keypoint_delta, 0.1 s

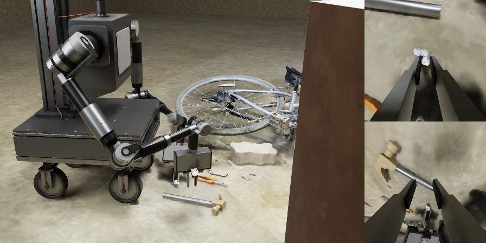R 41 840 1524, -2 99 10, -97 1 -24, 26. L -30 937 1752, -11 80 -59, -98 1 18, 13. Camera 970, 0 34 94, 100 0 0

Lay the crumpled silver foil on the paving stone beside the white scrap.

R501501496503501501494501500 L503490502503501500494501502
